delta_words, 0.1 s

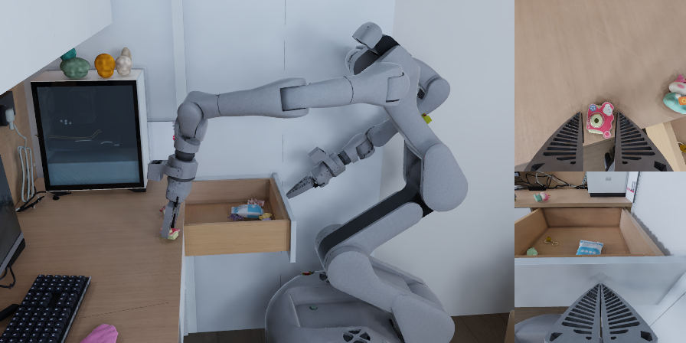R 126 822 1988, -81 57 -8, -10 1 100, 0. L -268 740 1521, -24 97 4, 16 0 99, 57. Camera 768, 0 34 94, 100 0 0

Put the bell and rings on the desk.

R right 0 tipaway 0 L right 6 up 12 away 4 tipaway 0 open 2
